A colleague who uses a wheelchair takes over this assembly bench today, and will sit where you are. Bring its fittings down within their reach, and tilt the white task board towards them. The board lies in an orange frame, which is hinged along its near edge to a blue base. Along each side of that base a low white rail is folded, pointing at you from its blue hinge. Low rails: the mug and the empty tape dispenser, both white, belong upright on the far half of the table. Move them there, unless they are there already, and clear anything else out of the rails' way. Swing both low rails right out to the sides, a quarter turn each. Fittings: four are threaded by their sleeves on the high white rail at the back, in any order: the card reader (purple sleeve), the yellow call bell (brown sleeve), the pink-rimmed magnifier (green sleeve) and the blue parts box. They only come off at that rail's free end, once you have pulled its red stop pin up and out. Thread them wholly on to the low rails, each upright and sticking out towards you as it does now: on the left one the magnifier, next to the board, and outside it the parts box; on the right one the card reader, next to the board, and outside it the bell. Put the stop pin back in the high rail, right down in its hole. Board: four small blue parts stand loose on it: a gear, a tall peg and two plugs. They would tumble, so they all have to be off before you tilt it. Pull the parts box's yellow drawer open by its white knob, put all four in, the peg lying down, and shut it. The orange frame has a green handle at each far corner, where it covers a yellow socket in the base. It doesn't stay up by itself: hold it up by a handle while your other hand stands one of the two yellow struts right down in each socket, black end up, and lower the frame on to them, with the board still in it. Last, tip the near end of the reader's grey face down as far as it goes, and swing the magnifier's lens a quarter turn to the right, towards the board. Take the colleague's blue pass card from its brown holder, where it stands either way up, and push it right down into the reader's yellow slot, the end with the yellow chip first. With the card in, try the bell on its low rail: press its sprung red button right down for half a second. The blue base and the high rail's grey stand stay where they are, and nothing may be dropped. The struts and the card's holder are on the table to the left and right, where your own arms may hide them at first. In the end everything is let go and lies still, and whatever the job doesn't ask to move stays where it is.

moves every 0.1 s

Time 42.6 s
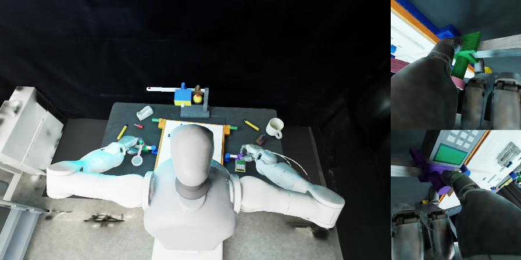C561 R571797369461592502472491404017e624710283 L422803385535593508498493600033e375704310

R490500499506499500490 L510500499506501499490
R496501499504500500519 L504501499504500499523
R499500499501500500519 L501500500501500500523
R500500500500500499513 L500500500500500500515
hold
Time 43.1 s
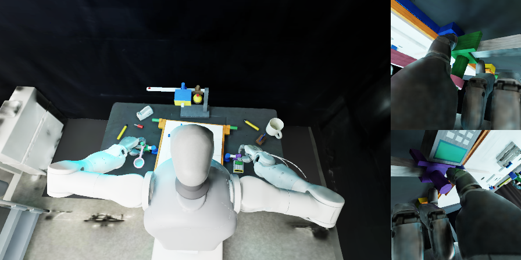C561 R570797369461592506472495404030e624710283 L423803384536593512498488599050e375704310

hold
hold
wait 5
R500486499 L488495501
R499473498 L475490501
R492476517501500503500 L474482509
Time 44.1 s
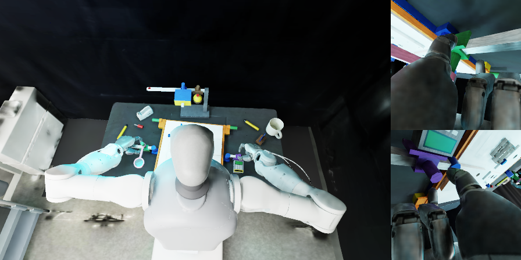C561 R569790369461592506473495404031e623710281 L417800386536593511498489599050e375704306

R483484536501499505500 L479477517500501501500
R476490549502497506500 L498468530500501502500
R473494556503497506500 L514461539499500502500
R471495558503497506507 L527460540499500502512
R470495558502497507507 L534464537500499502512
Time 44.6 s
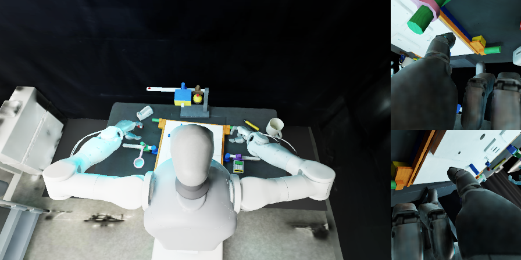C561 R557786397450586508477496403035e622709310 L422782403533594510498489599057e376702310

R470496557502497507509 L539465535500499502518
R470496557503497507506 L541466533499499502513
R471496557502497507508 L542466531499498502518
R471496557502497506506 L543466530499498502513
R471496557502497506500 L543465531500498502516
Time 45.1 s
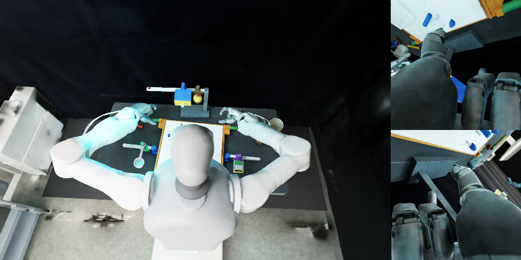C561 R544783429440579510482498402046e608712338 L445763419530595511494491599085e383693328

R471496556502497507500 L542465531500498502511
R469496555502497507500 L542466531499499502505
R467497554502497507500 L542467531499499502500e527486535
R471498542502497505500 L543471532498499502500e533488536
R475499530501498504500 L544476533497499502500
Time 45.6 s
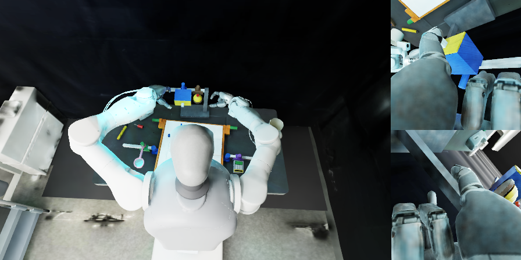C561 R531781457431572510487501401046e585720356 L467746436527596509491493599092e397685346

R487499515 L539485527497499502500
R494500503 L531493521496500502500
L516498511497500502500
L505500502
hold
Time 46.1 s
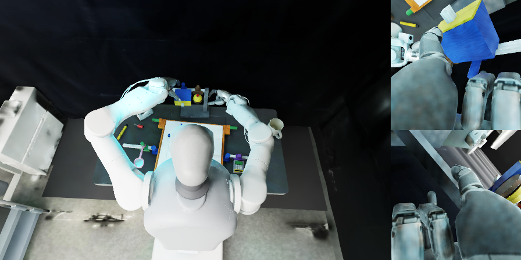C561 R528781459430571509487501401046e579723358 L478743443524597506491496600092e409683355

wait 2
R494506500 L501510501
R488512501 L503519502
R486512501 L504520502
R488509501 L504517502
R491507501501499500485 L503512501
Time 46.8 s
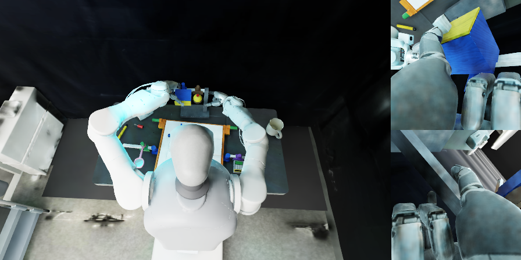C561 R523786460430571509487501401043e574726359 L479751443524597506491497600092e411686357

R494506500501499500485 L502508501
R497503500500500500486 L500503501500500500471
R499501500500500500495 L500501500500500500471e503493500
R500500500500500500492 L500500500501500500486e503492500
R500500500500500500495 L500500500501500500486
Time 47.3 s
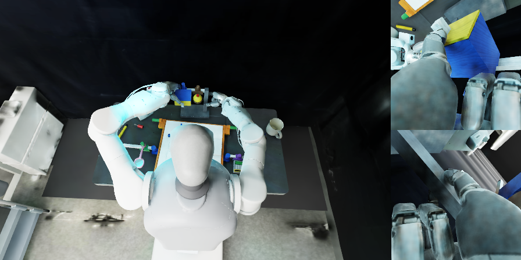C561 R522787460430571509488501401024e572727360 L480753443524597506490496599081e412685357

R500500500500500500492 L500500500500501500486
R500500500500500500492
R500500500500500500492
hold
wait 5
L500498501496500500490
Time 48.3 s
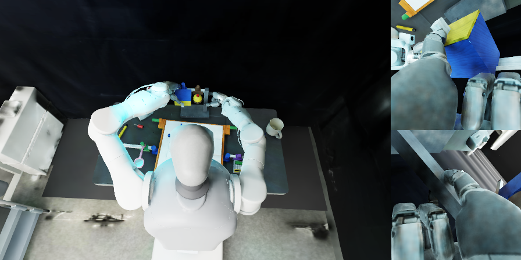C561 R522787460430571509488501401023e572727360 L479753444524597505491497600081e412685358

L500495502492500500490
L500495502492500500490
L501495501493500500490
L495497501495500500490
L490498501
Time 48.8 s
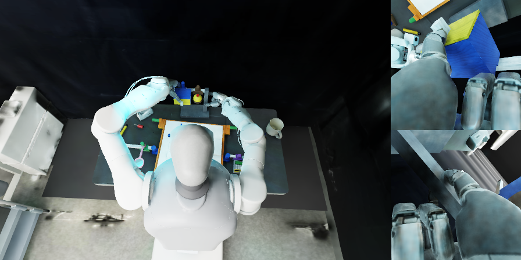C561 R522787460430571509488501401023e572727360 L478751444523597493492509599081e415684359

L479499500
L472500500
L466500501
L464500501
L462500500
